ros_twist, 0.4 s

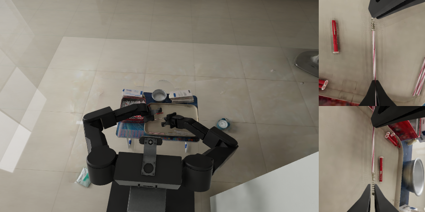R 455 -59 47, 47 63 -62, 68 19 71, 5. L 437 36 52, 9 -32 -94, -97 -25 0, 1. Camera -180 -43 1248, 52 2 -85, 7 -100 1

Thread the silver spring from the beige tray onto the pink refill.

right_twist: {linear: {x: -0.007, y: 0.030, z: 0.001}, angular: {x: 0.01, y: 0.00, z: 0.01}}
right_gripper: {position: 0.000}
left_twist: {linear: {x: 0.002, y: 0.002, z: 0.000}, angular: {x: 0.02, y: 0.01, z: 0.01}}
left_gripper: {position: 0.000}
